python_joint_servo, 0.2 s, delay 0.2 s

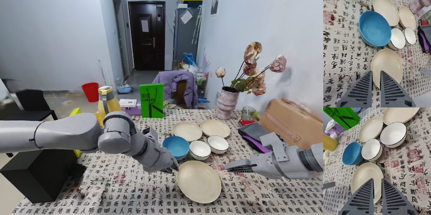R joints -119 -59 47 -128 129 -60 -33, 219 -258 118, 44 45 -78, 0 -87 -50, 21. L joints 4 67 89 -150 -143 -2 58, 215 -23 115, 27 -47 -84, 0 -87 49, 21. Base. Camera -118 25 604, 86 0 -51, 0 -100 0
right.servo_j([-2.069, -1.032, 0.827, -2.240, 2.252, -1.051, -0.573])
right.gripper.move(0.021)
left.servo_j([0.078, 1.162, 1.549, -2.611, -2.495, -0.030, 1.014])
left.gripper.move(0.021)
base.move(0.000, 0.000, 0.000)

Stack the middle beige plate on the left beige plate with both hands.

right.servo_j([-2.015, -1.146, 0.738, -2.171, 2.267, -0.979, -0.557])
right.gripper.move(0.022)
left.servo_j([0.043, 1.127, 1.534, -2.510, -2.551, 0.029, 0.986])
left.gripper.move(0.022)
